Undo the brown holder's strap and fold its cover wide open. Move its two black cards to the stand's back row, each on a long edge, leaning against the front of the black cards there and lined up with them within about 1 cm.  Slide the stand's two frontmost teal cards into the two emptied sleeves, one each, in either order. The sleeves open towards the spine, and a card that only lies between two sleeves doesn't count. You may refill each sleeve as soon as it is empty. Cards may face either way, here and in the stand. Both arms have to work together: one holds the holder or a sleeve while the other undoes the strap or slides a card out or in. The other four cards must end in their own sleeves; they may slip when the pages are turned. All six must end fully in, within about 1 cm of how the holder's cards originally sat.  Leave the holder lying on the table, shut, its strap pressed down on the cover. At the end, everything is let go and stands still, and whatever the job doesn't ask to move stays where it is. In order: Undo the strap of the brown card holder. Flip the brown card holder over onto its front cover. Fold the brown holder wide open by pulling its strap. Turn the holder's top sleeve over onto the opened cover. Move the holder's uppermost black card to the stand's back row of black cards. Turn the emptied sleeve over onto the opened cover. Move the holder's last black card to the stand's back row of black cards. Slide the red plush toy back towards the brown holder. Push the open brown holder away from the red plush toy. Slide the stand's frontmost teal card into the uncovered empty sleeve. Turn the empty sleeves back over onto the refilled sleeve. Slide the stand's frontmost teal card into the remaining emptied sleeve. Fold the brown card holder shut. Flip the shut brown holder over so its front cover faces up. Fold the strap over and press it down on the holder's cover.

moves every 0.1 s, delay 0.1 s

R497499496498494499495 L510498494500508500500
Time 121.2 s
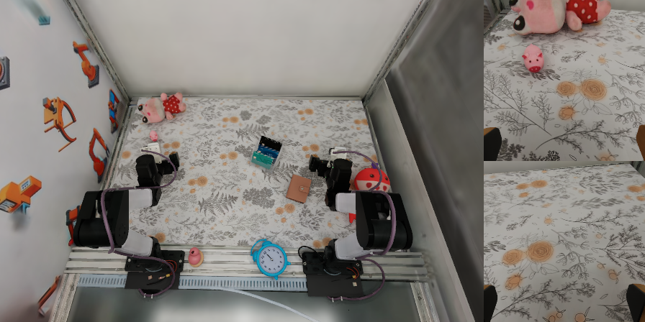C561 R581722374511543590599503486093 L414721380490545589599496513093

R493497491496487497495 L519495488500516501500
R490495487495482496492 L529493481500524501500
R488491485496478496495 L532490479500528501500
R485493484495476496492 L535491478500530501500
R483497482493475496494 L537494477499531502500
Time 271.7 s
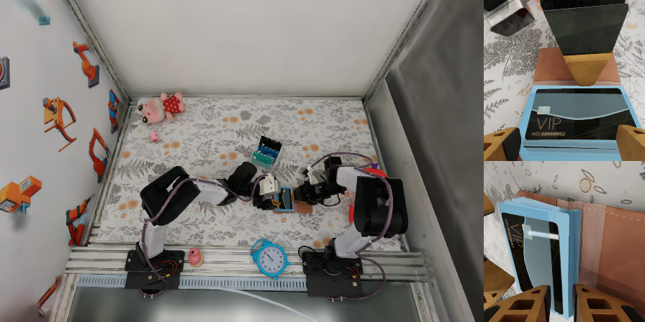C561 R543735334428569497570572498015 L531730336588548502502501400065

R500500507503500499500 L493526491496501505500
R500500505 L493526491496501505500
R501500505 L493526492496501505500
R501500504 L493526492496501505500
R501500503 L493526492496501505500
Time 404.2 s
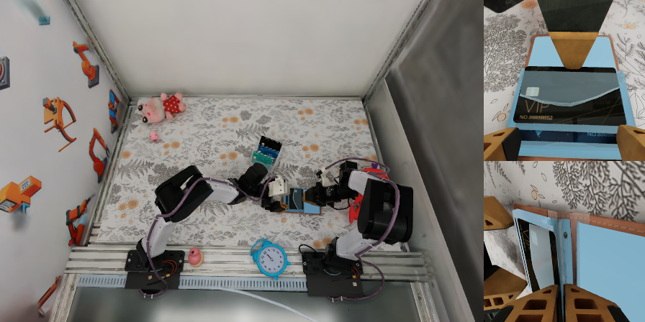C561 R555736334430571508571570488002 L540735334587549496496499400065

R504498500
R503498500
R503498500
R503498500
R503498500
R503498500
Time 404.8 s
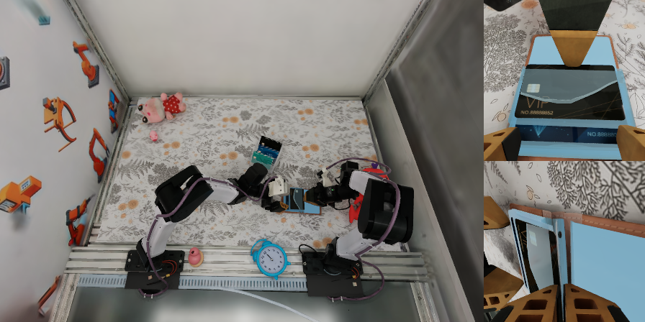C561 R555736334431572508571570489002 L540735334587549496496499400065

R503498500
R502498500
hold
R499498500
R498498500
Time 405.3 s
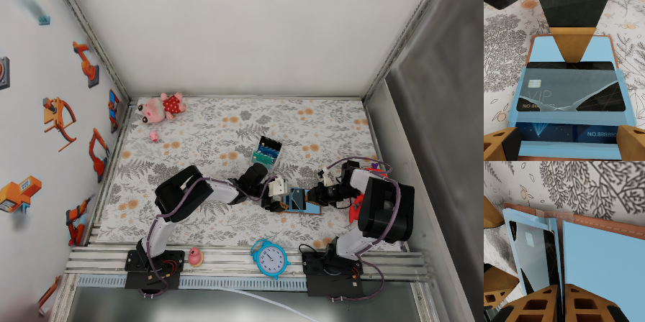C561 R557736334432573506573568489001 L540735334587549496496499400065

R497498500
R496496501
R496495501500500503500
R495495501500500504500
R498498501500501502500 L502492501501500498500
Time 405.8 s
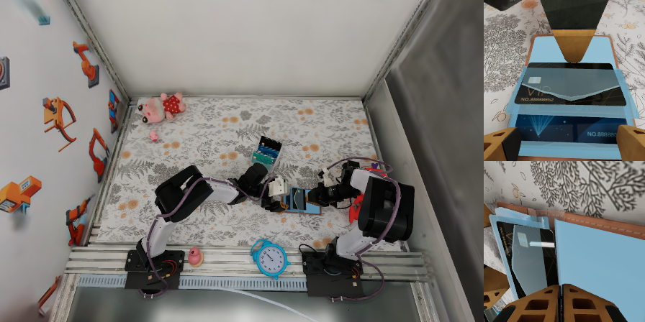C561 R557737333433574505574567488000 L540735334587549496496499400065

R501500501501501500500 L504485503502500497500
L504486503502500497500
R499499501 L507481505502499496500
R496498501 L509477506502499495500
R496497501501500503500 L509475506502499495500
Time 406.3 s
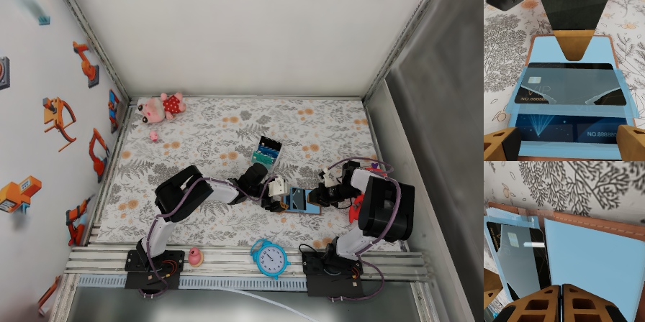C561 R558738333435576505575565487000 L540735334587549496496499400065

R495497501501500503500 L511473506502499494500
R495497502501500503500 L513471506502499494500
R495496502502500503500 L514471506502499493500
R495496502502500503500 L515473503502499493500
R495496502502500504500 L515475501502500494500
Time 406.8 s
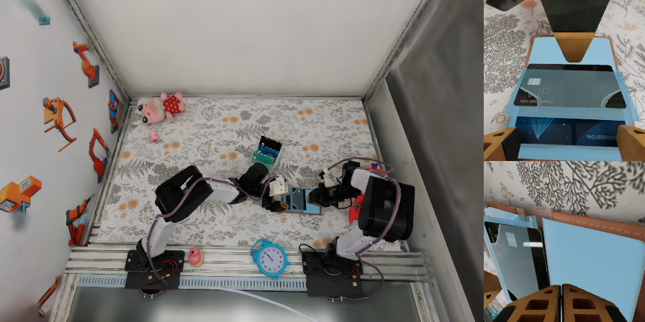C561 R559738333436576505575564487000 L540734334587549495496497400065

R495496502502500504500 L515477501502500494500
R495496502502500503500 L513477503502500494500
R495496502501500503500 L512477506502499493500
R495496502501500504500 L511477507503499493500
R495496502502500504500 L511477507503499493500
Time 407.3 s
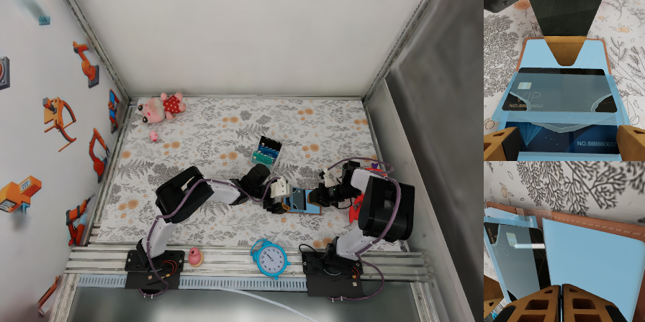C561 R559738333436576504575564488000 L541734332587550494495496400065

R495496502502500503500 L511477507503499493500
R495496502502501503500 L511477507503499493500
R495496502502501503500 L511477507503499493500
R495496502502501504500 L511477507503499493500
R495496502502500503500 L511478506503499494500
R495496502502500503500 L509480505503500494500
R495496502502500503500 L506484504503500495500
R495496502502501504500 L504487503503500496500
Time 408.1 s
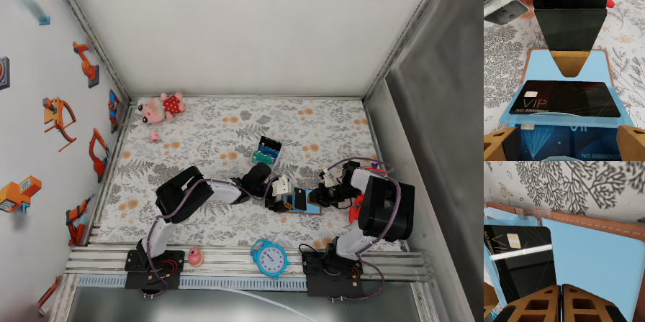C561 R559738333436576504576564487000 L543732333588548494496496400065

R495496502502501504500 L504487503503500496500
R495496502502500504500 L504487503503500496500
R495496502502500504500 L504487503503500496500
R495496502502500503500 L504487503503500496500
R495496502502501503500 L504488503503500496500
R495496502502501504500 L503489502502500497500
R495496502502501504500 L502492501
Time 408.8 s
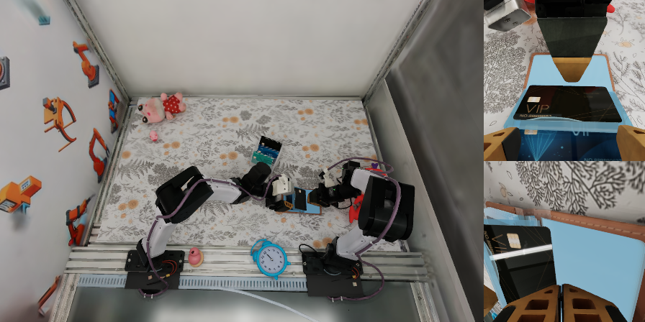C561 R559738333436576504576564488000 L543730334589546495496498400065

R495496502502501503500 L501494501
R495496502502501503500 L501496501
R495496502502501504500 L501496500
R495496502501501504500 L501496500
R495496502502501504500 L501496501
R495496502502501504500 L501496500
R495496502502501504500 L501496500
R495496502502501504500 L501496500
R495496502502501504500 L501497500
R495496502501501503500 L501497501
R495496502501500503500 L501497500
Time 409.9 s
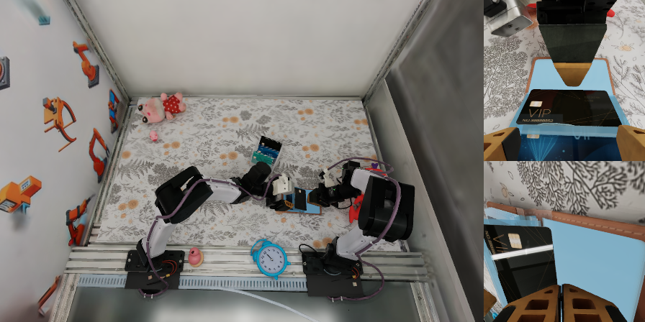C561 R558738333435576505575565488000 L544730334589545495496498400065

R496497501 L501497500
R497497501 L500497501
R497498501 L500497501
R497498501 L500497500
R497498501 L500497500
R497498501 L500498500
R497498501
R498498501
R498498501
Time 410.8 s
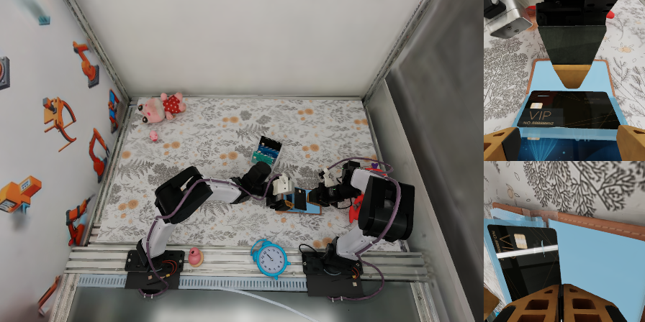C561 R558737333434575505574566488000 L544729334589545496496499400065

hold
hold
hold
R500495501502496502514 L503499499
R502492502503493504507 L505499498
R502492502503493505500 L505500498
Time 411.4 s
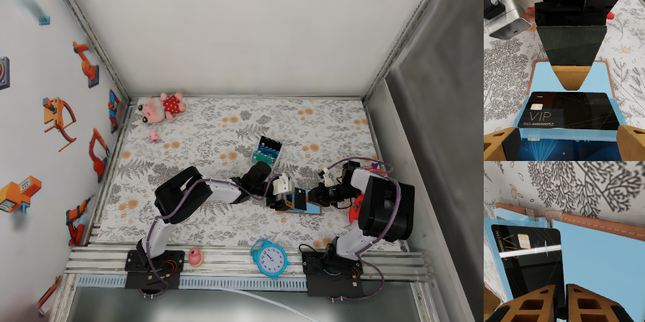C561 R558737334433574505573568491010 L544729334589545495495499400065

R501493500501495504500 L504503498499501500500
R499494496499497504500 L502507499
R498493496499498503506 L501510500499500502500
R498492498499499503506 L500514499
R499494499 L499516499498500503500
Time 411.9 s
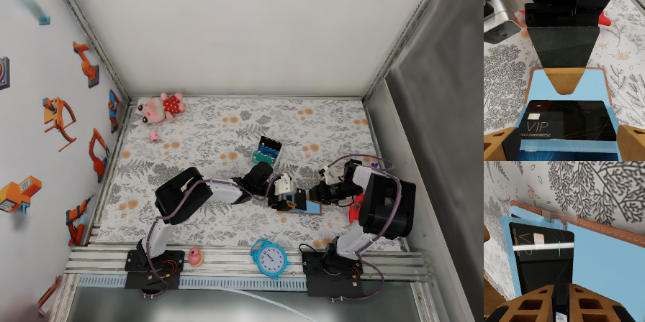C561 R557735335430571504571570495010 L546727333590543495495499400065

R500495499 L499518499498500503500
R500496499 L499519499498500504500
R501496499 L499518499498500503500
R501496499 L498518499498500504500
R501497499 L498519499498500504500
R501497500 L498519499498500504500
R501497500 L498519499498500504500
R501497500 L498519499498500504500
R501497500 L498519499498500504500
R501497500 L498519499498500504500
R501497499 L497518498498500504500
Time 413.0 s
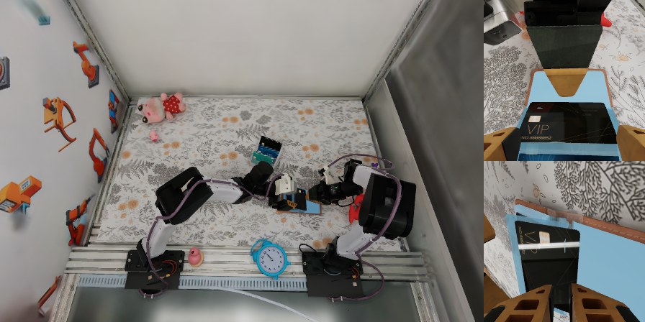C561 R557734335429570504570571496010 L546728333590544495495499400065

R501498499 L498513498
L498506499
L498504499
L498504499
L498504499
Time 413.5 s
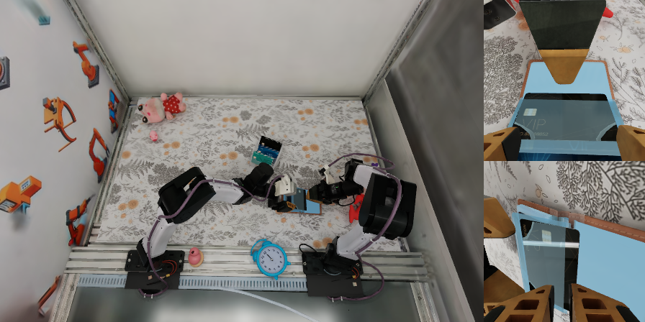C561 R557733335429570504570571495010 L546731333589545494495498400065

L498504499
L499504499
L499504499
L498504499
L498504499
L498504499
L498504499
L497504501
L496504504499499500500
L493507503500499502500
L491508503500499503500
L491509501500500503500
L489511500500500505500
L487512500500500506500
L488511501500499505500
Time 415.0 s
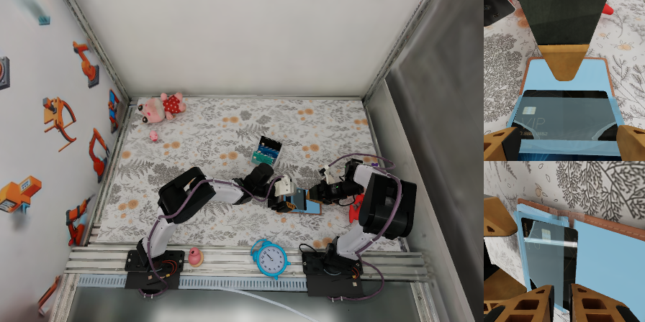C561 R558733335429570504570571495010 L545732333588547494495498400065

L488510501500499505500
L487510501500499505500
L488509501500500505500
L488508501499500504500
L489506501499500503500
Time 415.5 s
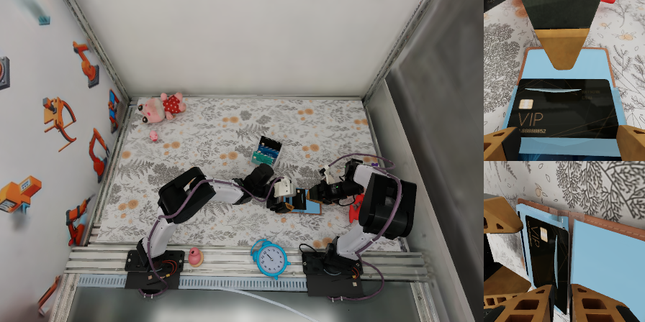C561 R558733334429570504570571495010 L544734333586550494495498400065

L490504502
L491504501
L491504501
L491504501
L491504501
L491504501
L492504500
L493504499
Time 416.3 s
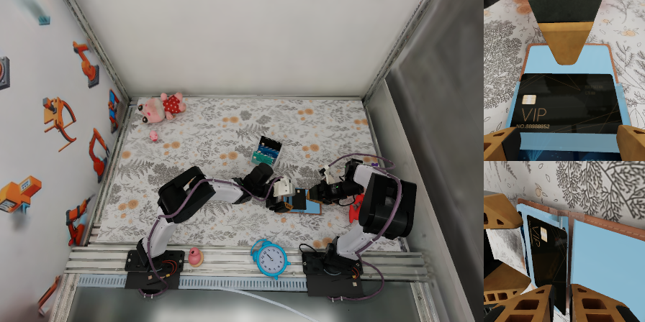C561 R558733334429570504570571495010 L543734334586550495495499400065

L494503498
L495503497
L495503497
L495503497
L495503497
L496503497
L496503497
L497503498
